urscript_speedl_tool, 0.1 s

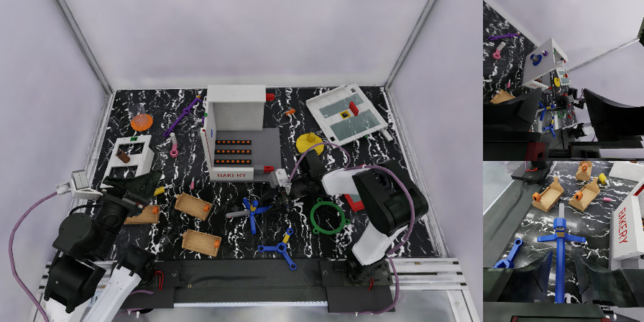R 60 905 383, -92 30 -23, -25 -2 97, 44. L -226 637 335, 27 0 96, 52 -84 -15, 86. Camera 959, -1 86 52, 100 1 0

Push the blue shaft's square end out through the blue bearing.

speedl(in_tool([-0.022, -0.009, 0.022, 0.04, -0.01, 0.07]), a=5) # right
rq_move(127) # right
speedl(in_tool([0.000, 0.000, 0.000, 0.00, 0.00, 0.00]), a=5) # left
rq_move(0) # left
